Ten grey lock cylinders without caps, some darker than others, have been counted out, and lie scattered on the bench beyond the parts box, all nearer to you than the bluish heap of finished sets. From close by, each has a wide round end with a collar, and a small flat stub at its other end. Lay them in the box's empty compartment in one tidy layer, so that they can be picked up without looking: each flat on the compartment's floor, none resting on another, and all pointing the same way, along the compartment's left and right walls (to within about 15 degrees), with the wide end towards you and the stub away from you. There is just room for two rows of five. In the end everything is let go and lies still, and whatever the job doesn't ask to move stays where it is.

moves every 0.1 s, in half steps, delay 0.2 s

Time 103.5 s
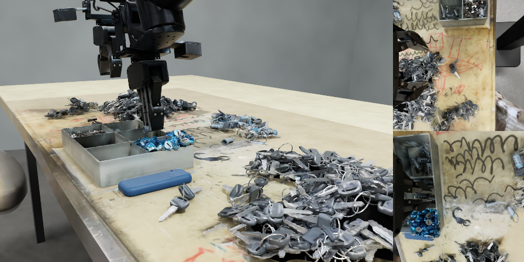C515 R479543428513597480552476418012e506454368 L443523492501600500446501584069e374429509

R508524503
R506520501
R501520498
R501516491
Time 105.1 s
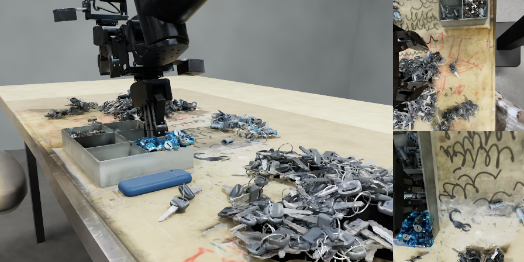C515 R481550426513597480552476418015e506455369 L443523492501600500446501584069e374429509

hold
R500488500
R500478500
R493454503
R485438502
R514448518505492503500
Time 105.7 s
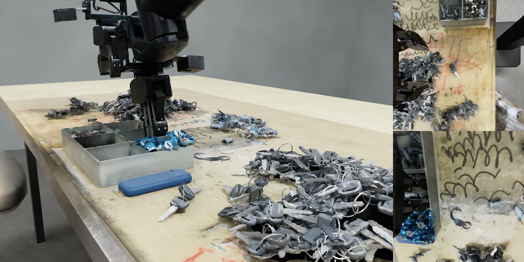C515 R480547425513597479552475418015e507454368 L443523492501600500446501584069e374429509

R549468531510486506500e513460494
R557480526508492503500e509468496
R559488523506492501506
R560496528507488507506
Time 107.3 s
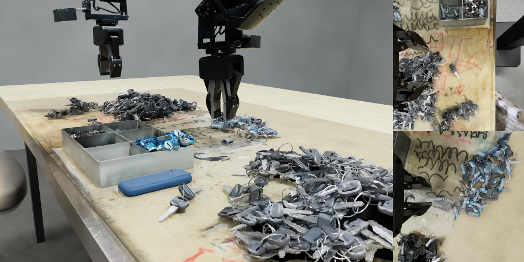C515 R515539443505600501576497435027e506446375 L443523492501600500446501584069e374429509

R507518504501496503500e488520511
R506516506e490520508
R500514507502498504500
R500512507
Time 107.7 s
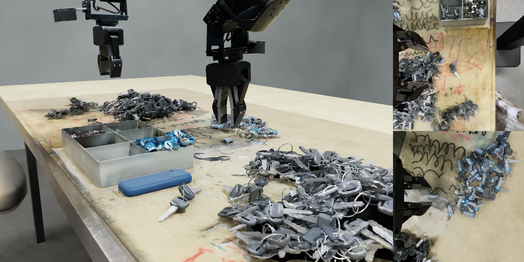C515 R518542444505600502578498437027e503448378 L443523492501600500446501584069e374429509

R504512505502498501500
R502512501
R498508499
R496504500
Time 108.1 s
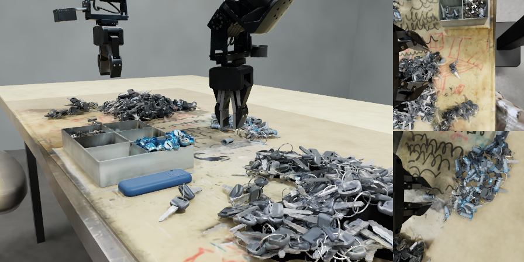C515 R520544445503600504579500438027e501449380 L443523492501600500446501584069e374429509

R494504499
R496504500
R496504500
R497502498
R497502498
R497502498
R497502498
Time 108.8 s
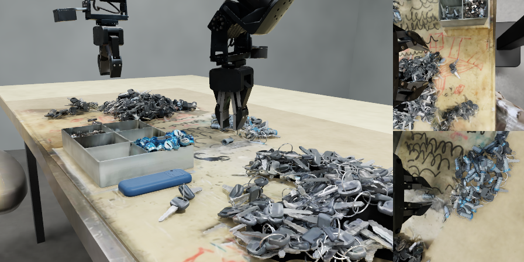C515 R519545445503600504579500438027e501450380 L443523492501600500446501584069e374429509

R498502499
R497502501
hold
R497502501
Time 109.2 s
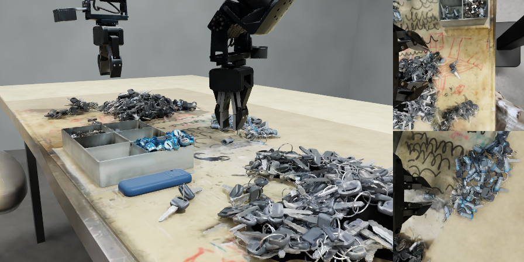C515 R520545445503600504579500438027e501450380 L443523492501600500446501584069e374429509

R497502501
R497522501
R497542501502502501500
R492542497
R493532496
R496518500
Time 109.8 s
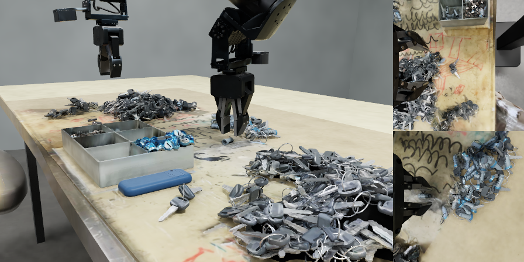C515 R520549446503600505578501438027e500451381 L443523492501600500446501584069e374429509

R496512500
R496508500499500502472
R496504500499500502472
R496504500498500499484
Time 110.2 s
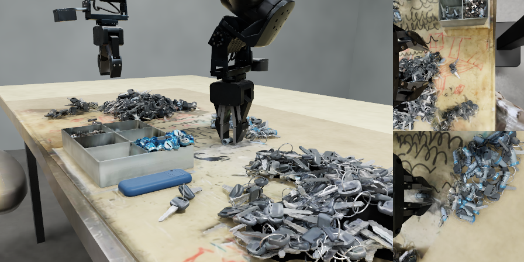C515 R520552445503600505578501437021e498453383 L443523492501600500446501584069e374429509

R496504500498500499488
R493504500499500502488
R493502500501500503488
R493482500
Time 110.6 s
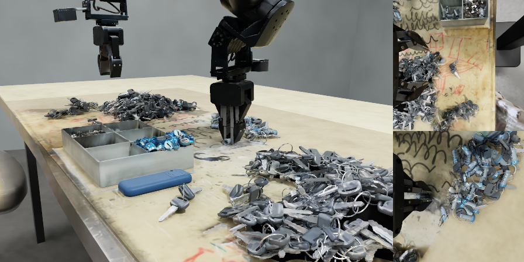C515 R520552445504600504578500437012e498453383 L443523492501600500446501584069e374429509

R496462500
R493436500500506500490
R484422495499512502490e539492442
R461446487502512504490e538514427
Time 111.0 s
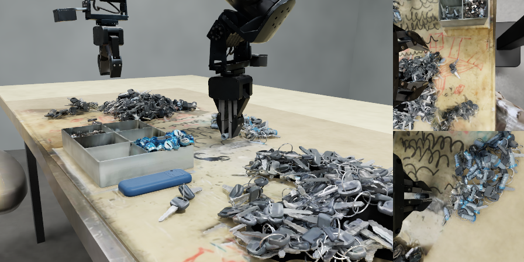C515 R519547445503600503577500436012e501452380 L443523492501600500446501584069e374429509

R435478480503514507490
R426496470499510506490
R431498471500510504490
R431502471501510503490
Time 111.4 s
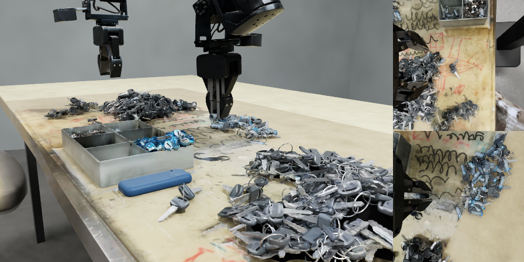C515 R511538442503600502570500429012e507453367 L443523492501600500446501584069e374429509

R428504472500510504490
R428504472500510504490
R428504472498510503490
R433504472498510503490
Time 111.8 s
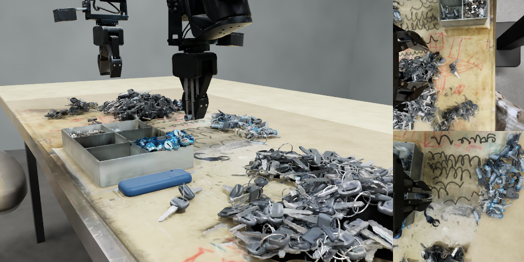C515 R498537436502600502564500423012e509457358 L443523492501600500446501584069e374429509

R454502483500506504490
R466504486501504503490e505492496
R468506487499506502490e506486499
R471504486
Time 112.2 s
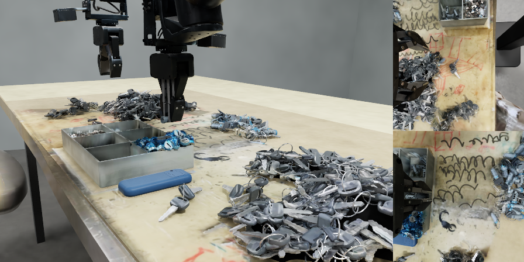C515 R487538432501600501558501419012e509461353 L443523492501600500446501584069e374429509

R476502490500502500490
R479504492
R480506490499502502490e504486505
R482506491e506480509
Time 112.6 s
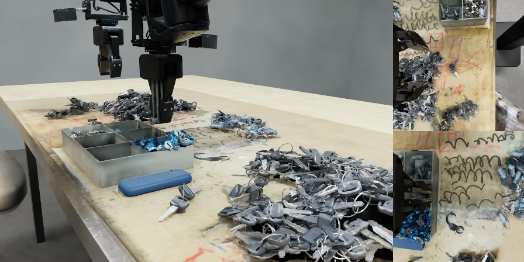C515 R482538430501600501556500417012e510459353 L443523492501600500446501584069e374429509

R489500495499502497490
R486500496
R483502497
R488504497e503490507
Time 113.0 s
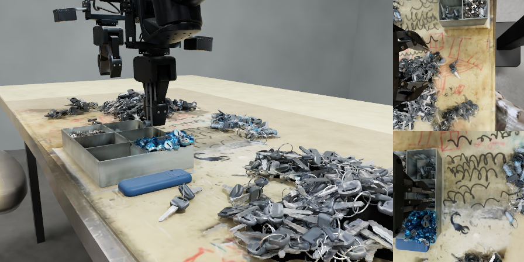C515 R479539429501600500554500416012e510457353 L443523492501600500446501584069e374429509

R494502499e503488507
hold
hold
hold
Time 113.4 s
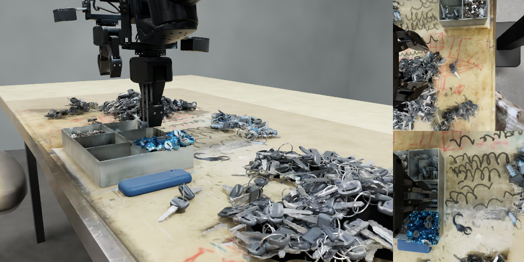C515 R478539428501600500554500416012e511456354 L443523492501600500446501584069e374429509

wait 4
R498516499
R497532501
R501542498
R503542499
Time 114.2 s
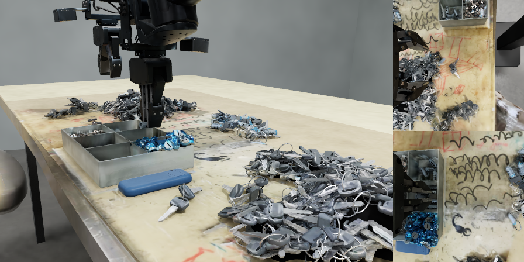C515 R477541429501600501554500416012e510457354 L443523492501600500446501584069e374429509

R506534501
R506526501
R504518500e499496509
R501514498e500496507
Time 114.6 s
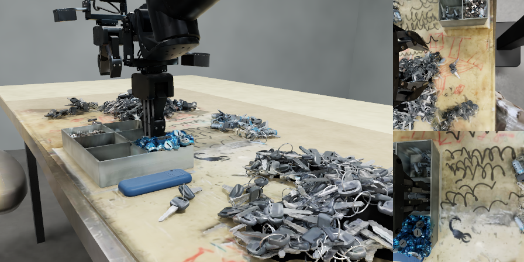C515 R478547429500600501554500416012e509459356 L443523492501600500446501584069e374429509

R504506500500502500514
R504502500
hold
R503502499500502500492
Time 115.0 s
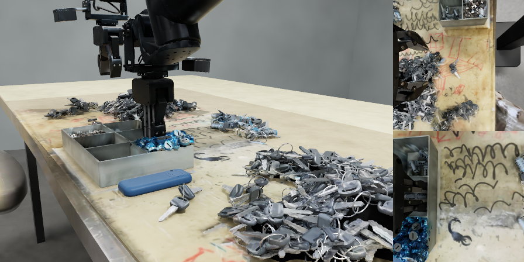C515 R478549429500600501554501416018e509459357 L443523492501600500446501584069e374429509

R503502499500502500490
R503502499500500500493
hold
hold
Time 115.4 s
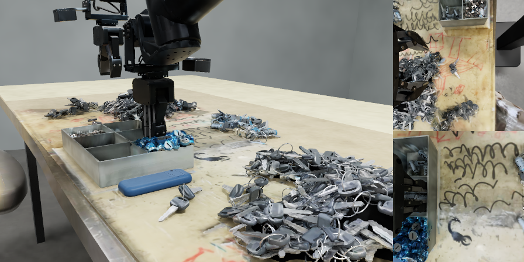C515 R478549429500600501554501416016e509459357 L443523492501600500446501584069e374429509

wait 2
R503490499
R503478499
R495456497
R487440494
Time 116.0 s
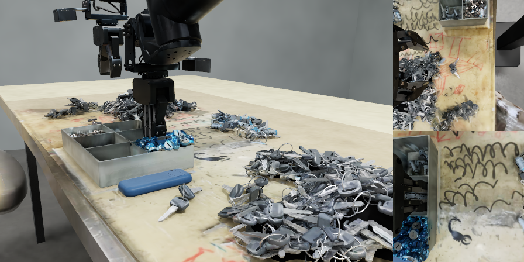C515 R478549429500600500554500416015e509458356 L443523492501600500446501584069e374429509

R475450487
R465468480
R453474470500500500527e507486493
R447472467499500502527e507482497
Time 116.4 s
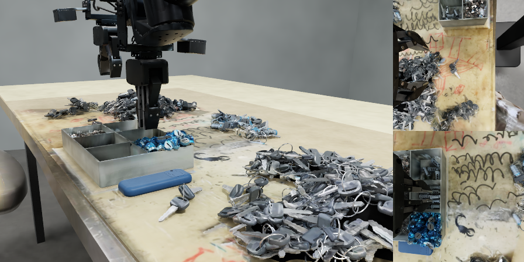C515 R475539427500600500554500416015e511456354 L443523492501600500446501584069e374429509

R455474470498498499518
R476484482
R477488483500498500529
R477488483500500500528e506478506
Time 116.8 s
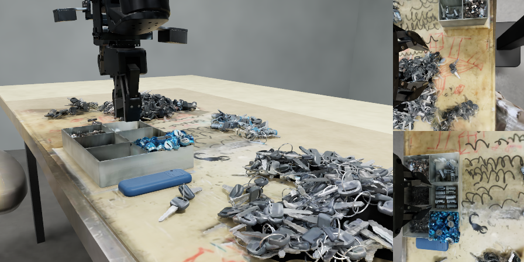C515 R466535421500600500554500416041e512453353 L443523492501600500446501584069e374429509

R476488482499500502518e505474510
R484488488
R486490492
R486492492
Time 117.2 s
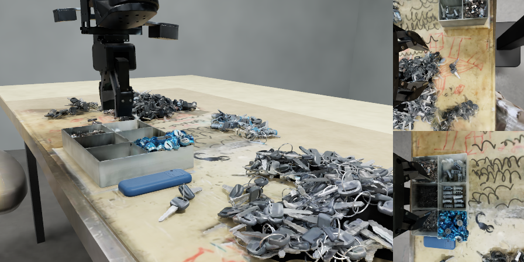C515 R461533418500600500553500415069e512451354 L443523492501600500446501584069e374429509

R485492493e503478514
R485494493e504474517
R490492494
R493494493
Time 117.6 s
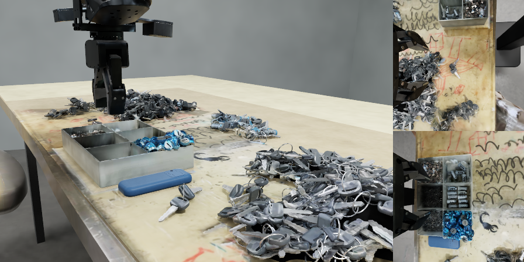C515 R459531417499600500553500415069e513449355 L443523492501600500446501584069e374429509

R496496495
hold
hold
hold
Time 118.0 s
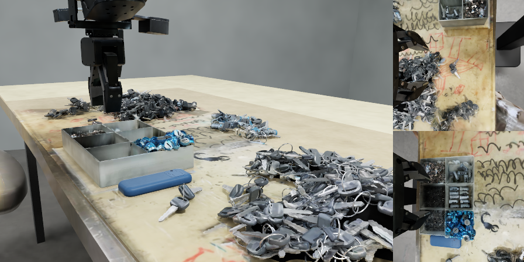C515 R457530416499600500554500416069e513448356 L443523492501600500446501584069e374429509

hold
hold
hold
hold
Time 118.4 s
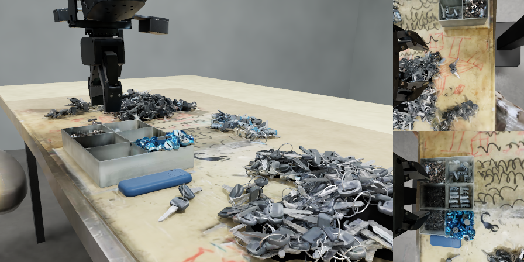C515 R457530416500600500554500416069e513448356 L443523492501600500446501584069e374429509

hold
hold
hold
hold
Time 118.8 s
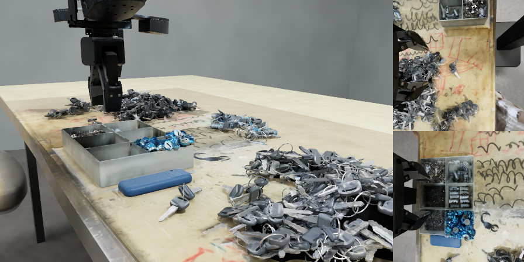C515 R457530416500600500554500416069e513448356 L443523492501600500446501584069e374429509

hold
hold
hold
hold
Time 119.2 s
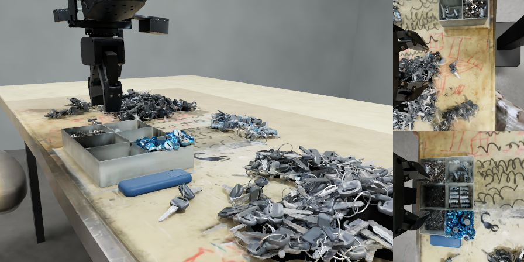C515 R457530416500600500554500416069e513448356 L443523492501600500446501584069e374429509

done
